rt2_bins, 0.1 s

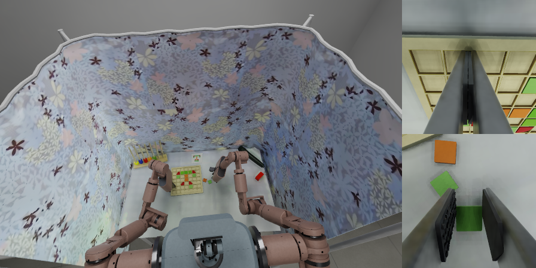R 508 -99 47, 15 27 -95, 93 -37 4, 23. L 475 190 21, 1 -21 -98, 100 0 1, 0. Camera -78 10 1220, 64 -4 -77, -9 -100 -3

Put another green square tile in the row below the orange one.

0 124 151 129 131 127 137 219 128 128 128 128 128 128 255
